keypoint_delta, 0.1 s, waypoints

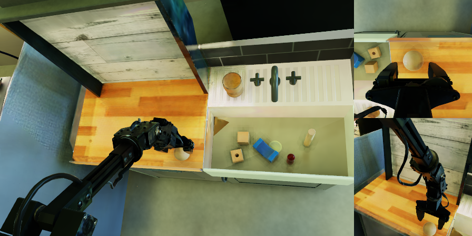R -210 640 150, 1 100 1, -99 1 10, 51. Camera 792, -30 90 32, 95 31 0

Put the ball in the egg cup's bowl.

R499512500504501497495500498
